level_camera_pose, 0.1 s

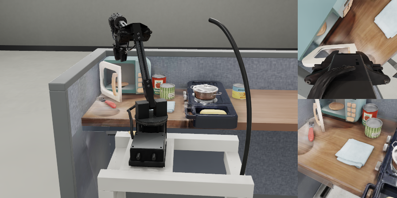R -116 295 1359, 6 100 3, 57 -1 -82, 31. Camera 473, 0 33 94, 100 1 0
R471574590506600503557499418031

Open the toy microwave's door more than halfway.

R471582591501600500557499418032
